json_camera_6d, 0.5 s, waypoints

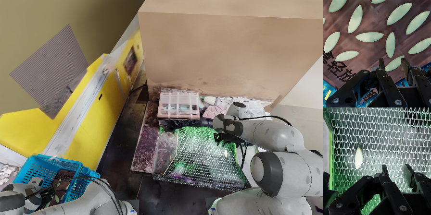R 396 249 1057, -7 78 63, -99 -13 5, 32. L -733 586 1037, 3 54 84, -76 56 -33, 32. Camera 1129, -3 -62 -79
{"right": {"position": [0.396, 0.249, 1.057], "rotation": [-0.116, 0.618, -0.778, -0.991, -0.125, 0.048], "gripper": 0.032}, "left": {"position": [-0.733, 0.586, 1.037], "rotation": [0.652, 0.629, -0.424, -0.758, 0.561, -0.334], "gripper": 0.032}}

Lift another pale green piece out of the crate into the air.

{"right": {"position": [0.386, 0.238, 1.053], "rotation": [-0.116, 0.616, -0.779, -0.991, -0.128, 0.047], "gripper": 0.031}, "left": {"position": [-0.736, 0.592, 1.044], "rotation": [0.650, 0.631, -0.423, -0.760, 0.554, -0.340], "gripper": 0.032}}
